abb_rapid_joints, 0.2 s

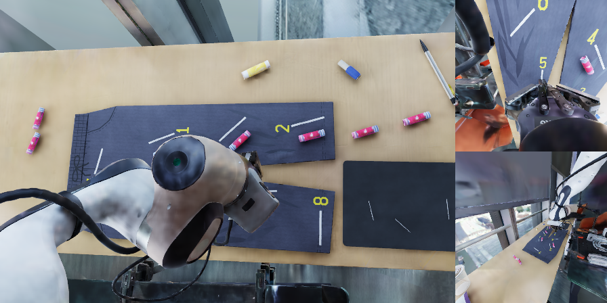R joints 40 41 -43 -128 38 154 57, 521 -110 28, -1 -20 -98, 100 4 -2, 1. Camera 454 -191 850, 17 18 -97, 5 -98 -17
MoveAbsJ [40.0,41.1,-43.1,-128.0,37.5,154.5,57.1], vmax, fine, tool0;
g_MoveTo 0.8;

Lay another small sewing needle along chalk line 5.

MoveAbsJ [39.9,41.0,-42.9,-128.0,37.9,154.6,57.4], vmax, fine, tool0;
g_MoveTo 15.8;
